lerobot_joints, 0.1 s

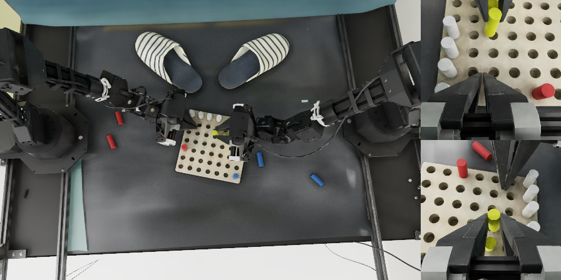R joints 10 16 41 43 -26 -34, -17 -3 57, 17 80 -58, 99 -13 10, 11. L joints 11 13 51 44 -27 -23, 13 64 29, -18 -73 -66, -97 24 1, 0. Camera -219 23 875, 22 -1 -98, -5 -100 0
{"right_j1.pos": 10.1, "right_j2.pos": 15.7, "right_j3.pos": 41.3, "right_j4.pos": 42.9, "right_j5.pos": -26.5, "right_j6.pos": -34.2, "right_grip.pos": 18, "left_j1.pos": 11.3, "left_j2.pos": 13.4, "left_j3.pos": 51.1, "left_j4.pos": 43.6, "left_j5.pos": -27.4, "left_j6.pos": -23.1, "left_grip.pos": 0}

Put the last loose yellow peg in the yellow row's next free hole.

{"right_j1.pos": 10.7, "right_j2.pos": 15.5, "right_j3.pos": 41.1, "right_j4.pos": 43.1, "right_j5.pos": -26.9, "right_j6.pos": -34.2, "right_grip.pos": 0, "left_j1.pos": 11.2, "left_j2.pos": 13.8, "left_j3.pos": 51.0, "left_j4.pos": 44.0, "left_j5.pos": -26.6, "left_j6.pos": -23.4, "left_grip.pos": 0}
